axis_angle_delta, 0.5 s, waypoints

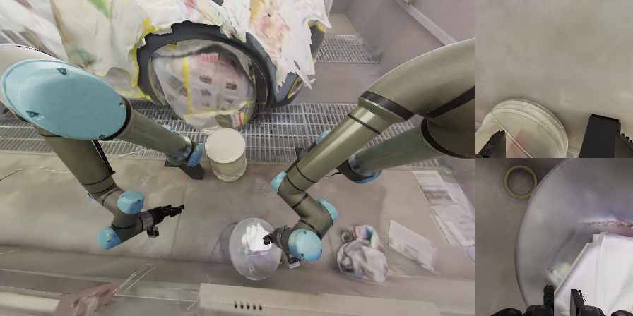R -407 -148 411, -3 10 -99, -30 95 10, 16. L -297 366 363, 43 -30 -85, 1 94 -33, 88. Camera -352 5 1147, 43 4 -90, 5 -100 -2

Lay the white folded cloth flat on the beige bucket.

right position: 4.5 2.0 12.6; rotation: 0.01 0.02 1.00 18.4; gripper: 0.0
left position: 0.0 0.0 0.0; rotation: -0.73 -0.46 -0.51 0.1
